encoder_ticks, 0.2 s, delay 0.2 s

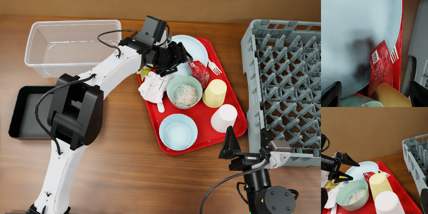R joints -3 0 1 -2 -8 17, 243 -234 200, 99 10 -3, 8 -95 -30, 95. L joints -23 142 115 -27 29 -50, 518 -76 79, 28 -67 -69, 16 -68 72, 69. Camera 27 -31 817, 40 2 -91, 5 -100 0
2017,2048,2060,2029,1961,2237,95,1785,3658,3360,1744,2379,1474,69

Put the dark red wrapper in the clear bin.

2017,2048,2060,2029,1961,2237,95,1772,3704,3429,1736,2366,1454,68
